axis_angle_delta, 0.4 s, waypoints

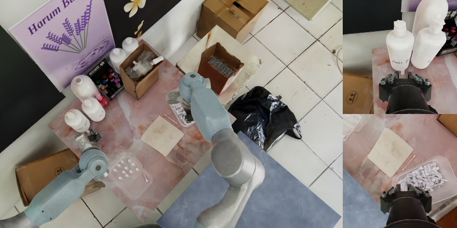R 479 -514 35, -10 4 -99, 91 -39 -11, 21. L 625 -102 20, 64 5 -77, 8 -100 0, 25. Camera 213 -298 1233, 26 -13 -96, -44 -90 0

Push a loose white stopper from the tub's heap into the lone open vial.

right position: 0.1 0.1 -0.4; rotation: 0.54 -0.81 -0.25 0.5; gripper: 2.0
left position: 0.5 0.0 -0.8; rotation: 0.71 0.11 -0.70 0.3
